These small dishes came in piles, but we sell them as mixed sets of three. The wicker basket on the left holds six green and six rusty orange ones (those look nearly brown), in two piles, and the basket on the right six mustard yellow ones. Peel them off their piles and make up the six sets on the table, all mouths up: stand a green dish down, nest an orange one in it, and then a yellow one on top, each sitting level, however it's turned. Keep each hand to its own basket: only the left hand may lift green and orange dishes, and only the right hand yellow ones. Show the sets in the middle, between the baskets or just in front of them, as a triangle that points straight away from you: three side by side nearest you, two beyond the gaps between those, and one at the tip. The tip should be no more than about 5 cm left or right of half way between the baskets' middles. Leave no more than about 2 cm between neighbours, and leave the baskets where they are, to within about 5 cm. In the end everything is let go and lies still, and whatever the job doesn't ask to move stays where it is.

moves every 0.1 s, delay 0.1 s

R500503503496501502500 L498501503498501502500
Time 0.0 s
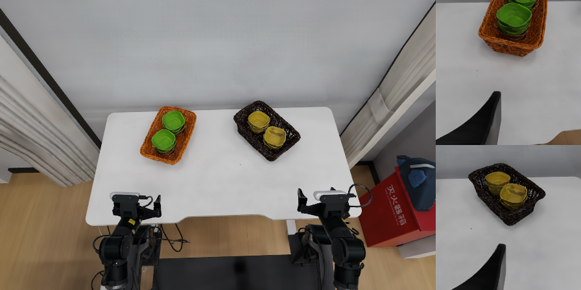C561 R580711323495548588600502505100 L439722322508558581600494494100

R500505506493502505500 L496502506496501505500
R501507512488505509500 L493503512493503509500
R501507516484507512500 L491501517492505512500
R501503522482509514495 L489499523492507515494
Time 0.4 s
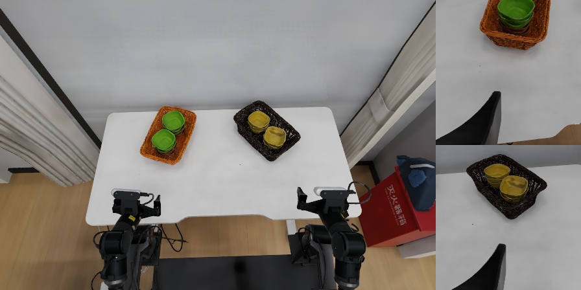C561 R580713325495556583600508501100 L437724324506564577600499493100

R501499527481511516495 L487498527491508517494
R501496532482513516492 L487498530491510518492
R501495536483514516494 L487498532491511518495
R501495543484515516492 L488499534492512517492
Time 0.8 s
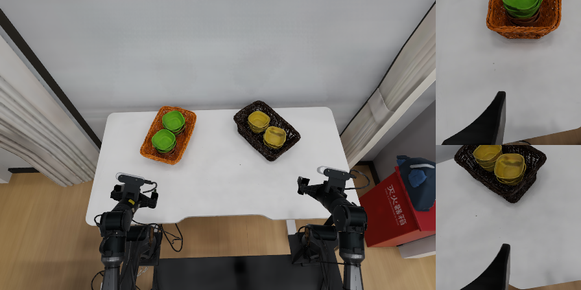C561 R581714333493572569596523485092 L433725332500574568597515483091

R501495548484516516495 L490500536492514517494
R499498558484516516492 L494502536493516516492
R496500565484516516494 L496503536493516515494
R491506571485516515492 L500504537494518515492
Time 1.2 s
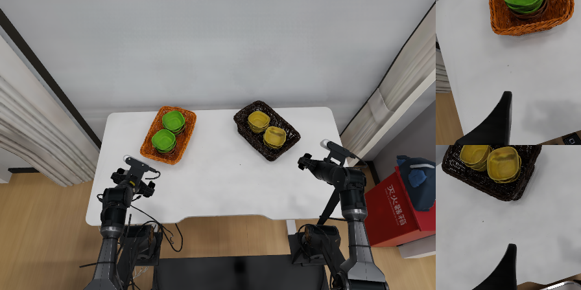C561 R581713348490584554586534463082 L430726342496581559589530466081

R487510574486515514495 L503505538494519514494
R483515571488513512492 L506507539495520513492
R481520568489512510494 L508509538496520512494
R477523565491511509492 L511511538496521512492
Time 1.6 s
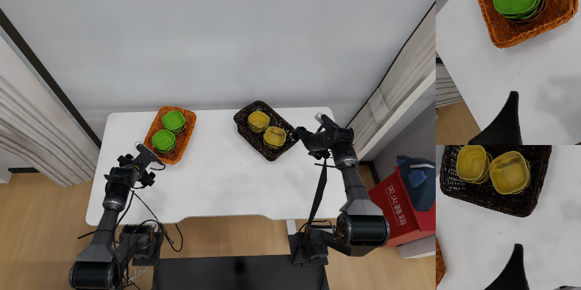C561 R578718371485590540574537443072 L431729353494585553575538446071

R475527564491510509495 L513512538496521512494
R473532562492510508492 L515514539497522512492
R472535559493510508494 L516517538497522511494
R473538555494511507492 L517519538497522511492
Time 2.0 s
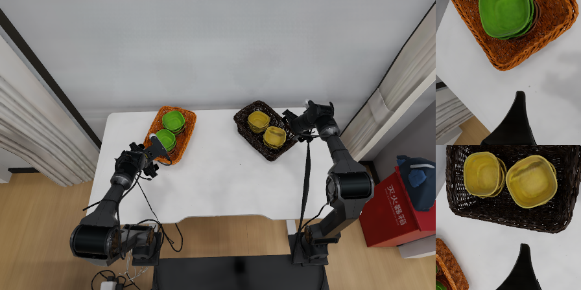C561 R570727392482593532564536432062 L434735365495588547555542428061

R475540553494511506495 L518521538497522511494
R477543550495512506492 L518523537497520510492
R478545548495512506494 L517523535498519509494
R483542541496511505492 L514522531498517508492
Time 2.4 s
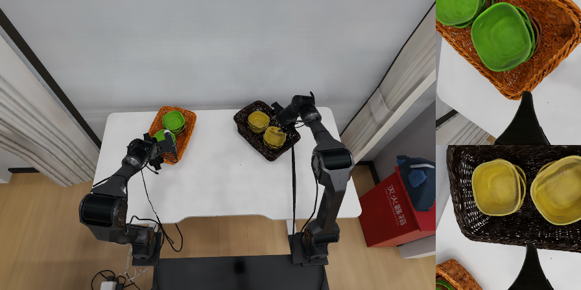C561 R562741408480594527552534422052 L439743376495590544532543415051

R486537535497510505495 L511521528499516507494
R491529527498508504500 L509517522499512506500
R493523522499507503500 L507514518500510504500
R495514514499504502500 L505507511500506502500
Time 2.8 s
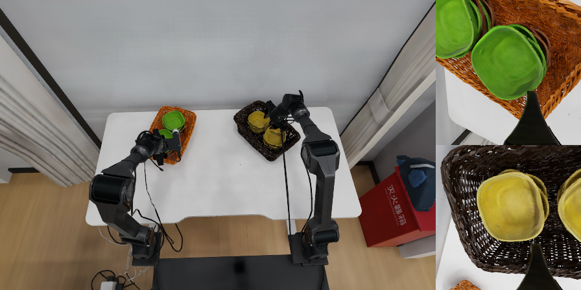C561 R558754419479594525542532415046 L442750384495591542515542410045

R497507508 L504503507501503501500
R498502503 L503500504
R498501501 L503499503
R498502501 L503499503
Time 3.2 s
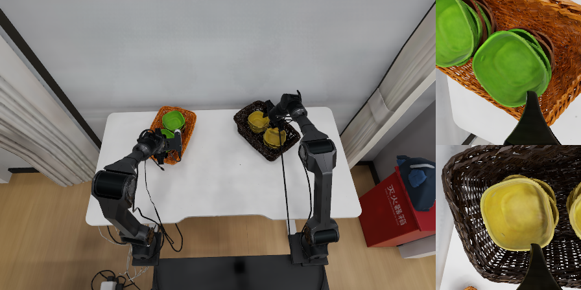C561 R558756421478594525540532414046 L442751386494591542511542410045

R498502501 L504499503
R498502500 L503500502
L502500501
hold
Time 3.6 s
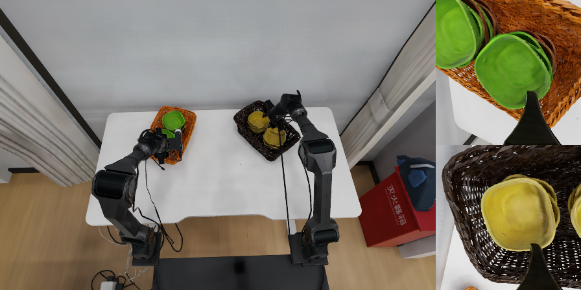C561 R557756422478594525540532414046 L443751386495590542511543410045

hold
hold
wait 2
R500499500500500500481 L496507502500501499490
R500499500500500500481 L492513504500501499490
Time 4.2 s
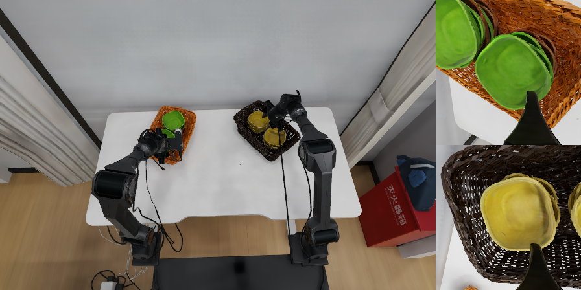C561 R557756421478594525540532414041 L443751387495590543511543410042

R499500500500500500490 L489519505499501499486
L486522503498500498490
R499501499 L490520503498499499495
R499502499 L494518503
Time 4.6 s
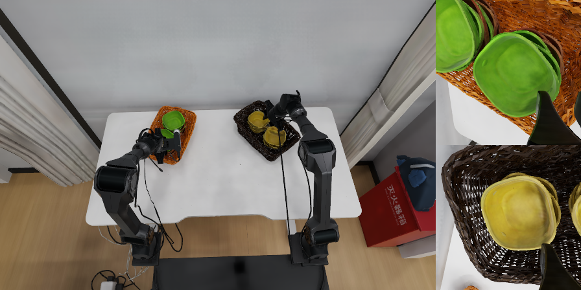C561 R557756421478594525540532414027 L441756389497590543510543410027

R499502499 L496515503
R499503499 L496512503
R499503499 L496510503
R499504499 L496509503
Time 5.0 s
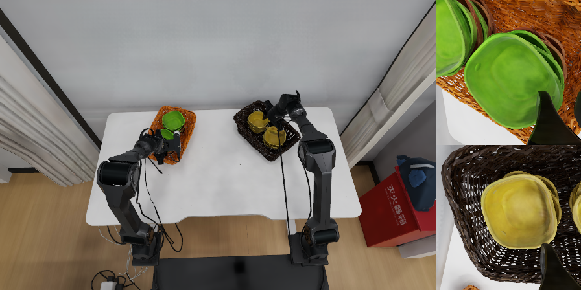C561 R556756421478594525540532414027 L440761390497591542510542410026

R499505499 L496506502
R499505499 L496503501
R499506499 L496500501501499500493
R500506499 L496500500500499500493
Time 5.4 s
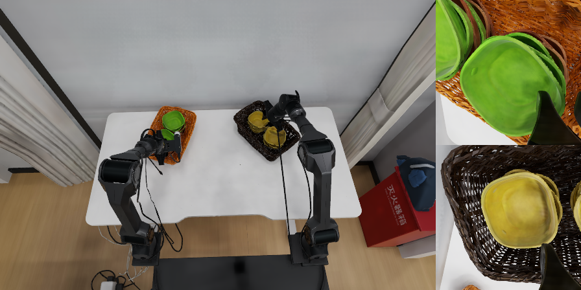C561 R556757421478594525540533414027 L441763391497591542510542410025

R500506499 L496500500500499500486
R499506499 L496500499500499500489
R499506499500501499500 L497500499500499500485
R499506499 L498500499500500500490
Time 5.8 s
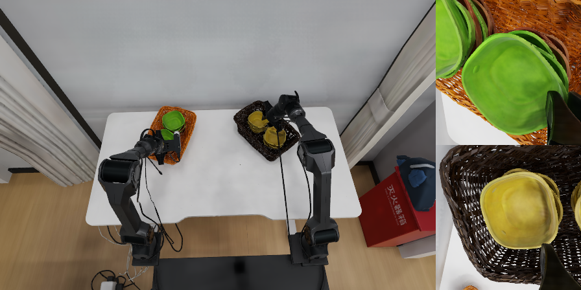C561 R555757421478594525540533414027 L440763391497591542511542410007

R500506499 L499500498500500500495
R501506499 L499499498500500500496
R501506499 L501483498
R501506499 L502467497
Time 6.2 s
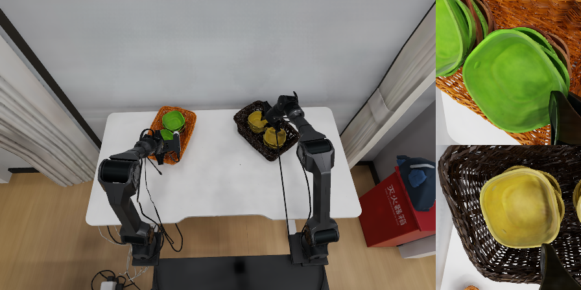C561 R554758421478594525539533414027 L440763391497591542511542410005

R501506499499500498500 L514449496499498500496
R501507499 L525438496499495500496
R502506499 L548449496499492499496
R502503500 L562465495499490499496
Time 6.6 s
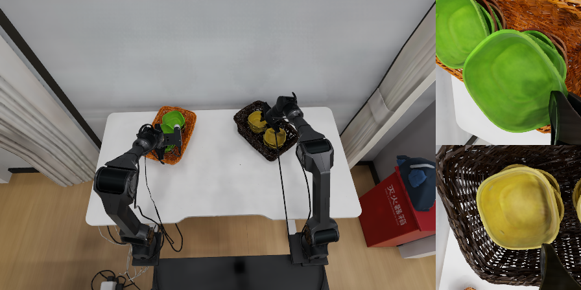C561 R554759421478594525539532413027 L444748390495591541513541410005

R502502500 L569490497499489500496
R502503500 L570507500499488501496
R502503500 L567524504498487502496
R502504500 L564531507499486502496
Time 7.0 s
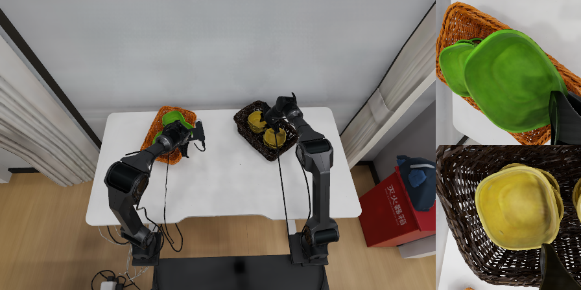C561 R554760421478594524539531413027 L466745390491591540523541412005

R502504501 L561537510499487501496
R502504501 L558539512500487501496
R502504501 L555543514500488501496
R502503501 L553545515500489501496
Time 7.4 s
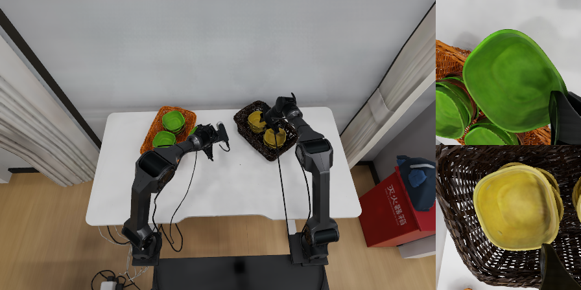C561 R554760420478595524539531413027 L487759394485592537534540415005

R502503501 L544543513500491501496
R502503501 L537539512500492501496
R501503499 L525530508500495501496
R501504499 L517522506500497501496
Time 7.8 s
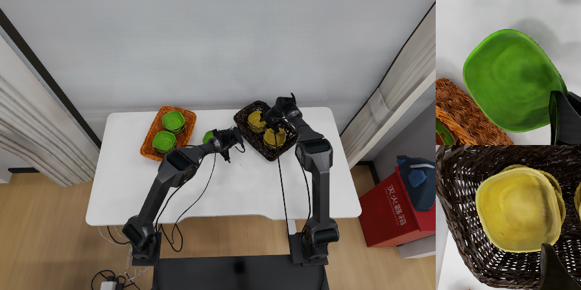C561 R554760421479594525539532414027 L501774398480592534542540418005

R501504499 L510511502
R501503499 L506503500
R501502499 L505498499
L505496498
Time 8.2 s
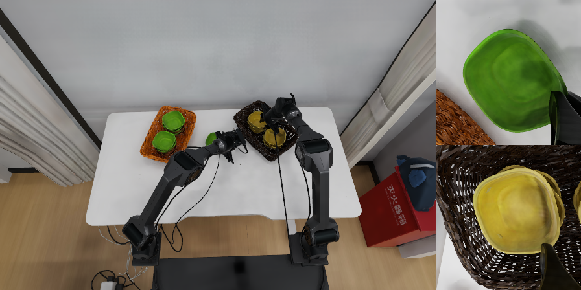C561 R554761421479595525539531414027 L503780400479592534543539419005

L504496498
L504497498
L503497498
L502498499
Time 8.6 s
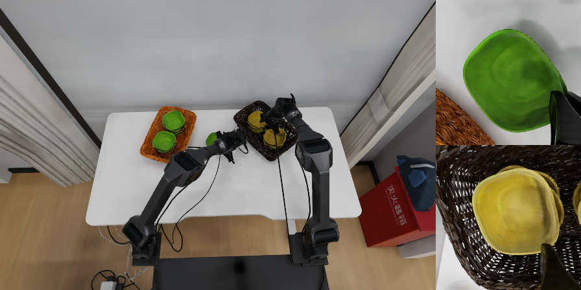C561 R554761421479595525539531414027 L504779399479592534543540419005

hold
hold
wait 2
L499507501502500500496
L498516501504500500496
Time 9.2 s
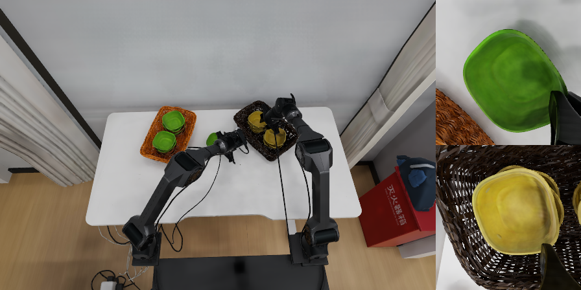C561 R554761421479595525539531414027 L504779399479592534543540419005

L498516501503500500496
L499514500
L500509499
L500505499
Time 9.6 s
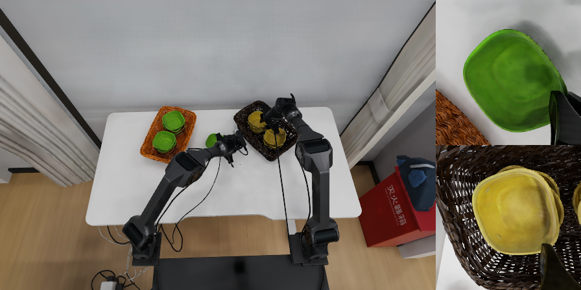C561 R554761421479595525539531414027 L503782399478591536544542421005

L500504499500501500514
L500503499500501500512
L499490497500501500508
L497476496
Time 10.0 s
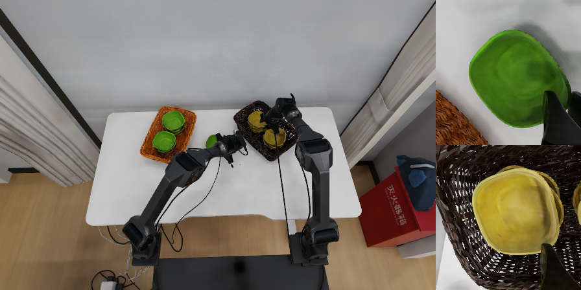C561 R554761421479595525539531414027 L503782399478590536544543421016

L483459499501502501500
L470447503
L453450508501502502500
L441457514501501503500
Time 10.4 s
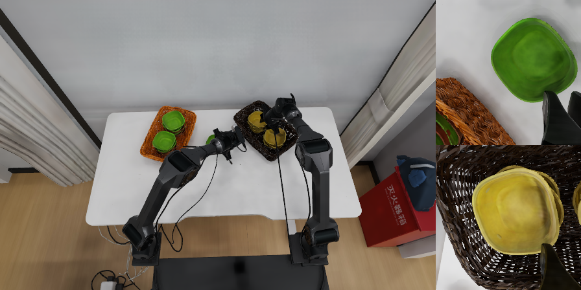C561 R554761421479595525539531414027 L499769400479590539542544421016

L433467517501500503505
L432472520501501503505
L432476522502502503505
L432479524502503502500
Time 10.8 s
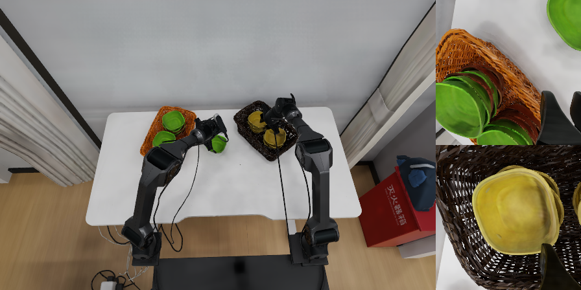C561 R554761421479595525539531414027 L478758405476589539542546422020

L439486522502503502505
L446491520502503501500
L461500515
L473505511
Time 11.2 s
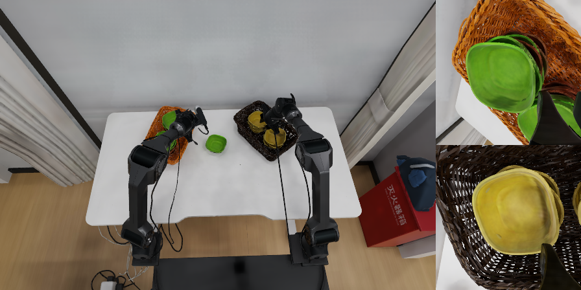C561 R554761421479595525539531414027 L458753412475587542539549422025

L487505506
L495504502
L498504500
L498504499
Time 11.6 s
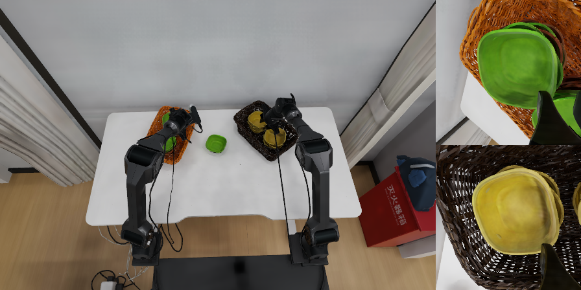C561 R554761421479595525539531414027 L454754415475587543538549422025

L498504499
L498504499
L499503500
hold
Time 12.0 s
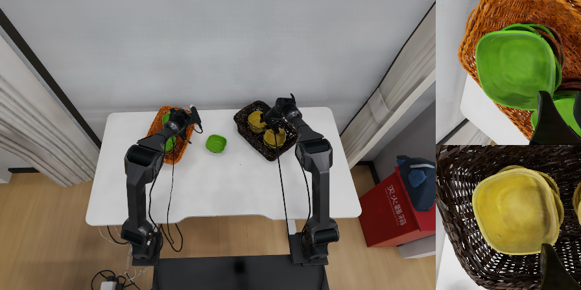C561 R554761421479595525539531414027 L454754414476587543537549421025

hold
hold
hold
hold
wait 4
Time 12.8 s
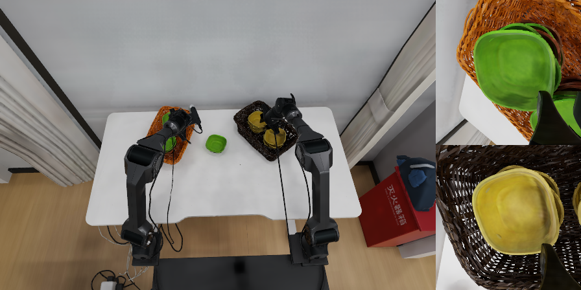C561 R554761421479595525539531414027 L454755414476587542538549421025

L496512505500501499500
L492524509500502497500
L491524509500502497500
L493519505
L497509502
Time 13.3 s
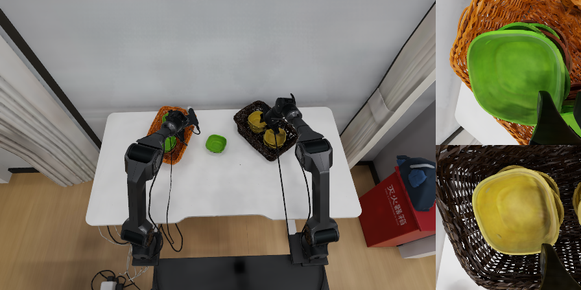C561 R554761421479595525539531414027 L451761417479588542538548421025

L501503501
L501500500500500500494
L501500500500500500494
L501500499500500500487
